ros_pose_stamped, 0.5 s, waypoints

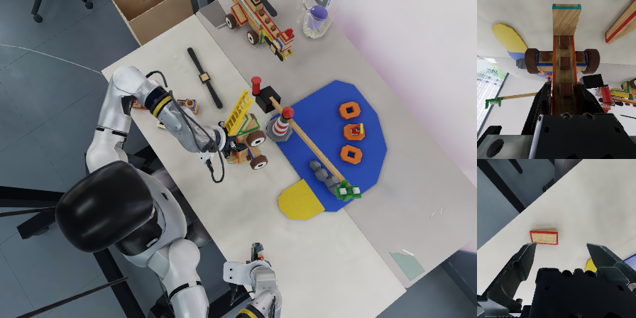R 126 -275 82, 5 14 -99, 63 76 14, 81. L 297 9 164, 58 -31 -76, 24 95 -20, 31. Camera 177 -135 900, 11 15 -98, 78 -63 0
right_pose: {position: {x: 0.1262, y: -0.2748, z: 0.0824}, orientation: {x: 0.337, y: 0.939, z: 0.073, w: 0.001}}
right_gripper: {position: 0.0808}
left_pose: {position: {x: 0.2973, y: 0.0090, z: 0.1638}, orientation: {x: 0.082, y: 0.933, z: -0.137, w: 0.322}}
left_gripper: {position: 0.0314}

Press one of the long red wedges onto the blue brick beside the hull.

right_pose: {position: {x: 0.1122, y: -0.3007, z: 0.0587}, orientation: {x: 0.334, y: 0.942, z: 0.006, w: 0.005}}
right_gripper: {position: 0.0817}
left_pose: {position: {x: 0.2851, y: -0.0116, z: 0.1487}, orientation: {x: -0.092, y: 0.926, z: -0.292, w: 0.222}}
left_gripper: {position: 0.0000}
